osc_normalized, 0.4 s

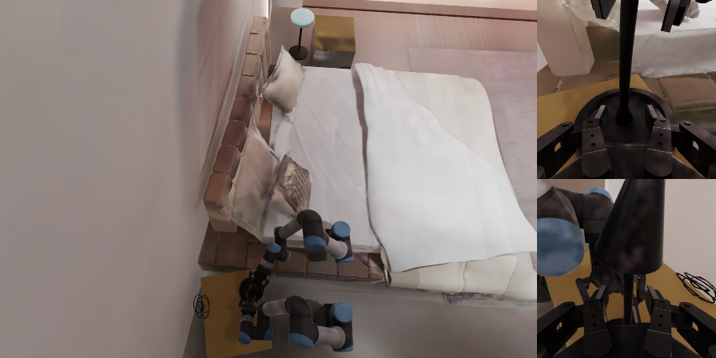R 531 148 525, 38 82 -42, 92 -34 18, 43. L 548 174 422, -3 -91 -42, -100 6 -6, 43. Camera 441 521 2716, 2 -46 -89, -100 -8 1

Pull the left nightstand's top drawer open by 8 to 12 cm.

[-0.095, -0.197, 0.102, 0.000, 0.000, 0.000, 0.00, 0.005, 0.327, 0.292, 0.000, 0.000, 0.000, 0.01]
